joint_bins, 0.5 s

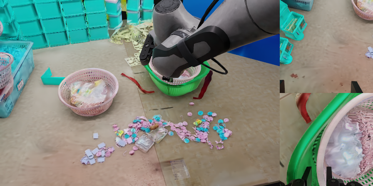R joints 5 32 5 -102 -27 143 -30, 701 -223 115, 23 -20 -95, 82 -49 30, 23. L joints 4 -63 5 -162 2 125 8, 346 352 382, 45 0 -90, -3 -100 -1, 88. Camera 60 45 712, 69 -15 -71, -22 -98 0

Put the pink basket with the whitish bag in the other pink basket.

131 104 153 118 138 123 85 162 128 128 128 128 128 128 128 255
